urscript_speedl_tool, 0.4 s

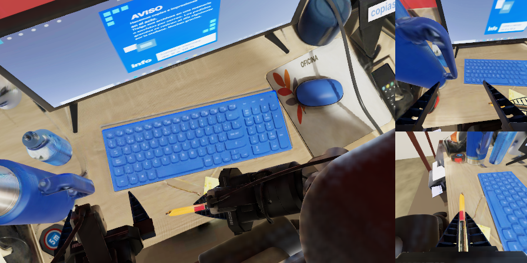R 7 877 19, -77 61 -16, -20 0 98, 12. L -167 759 15, -25 59 77, 95 1 31, 101. Camera 887, 0 98 20, 100 0 0

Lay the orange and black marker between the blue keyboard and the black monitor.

speedl(in_tool([0.049, 0.000, -0.038, 0.00, 0.00, 0.00]), a=5) # right
rq_move(255) # right
speedl(in_tool([0.000, 0.000, 0.000, 0.00, 0.00, 0.00]), a=5) # left
rq_move(0) # left
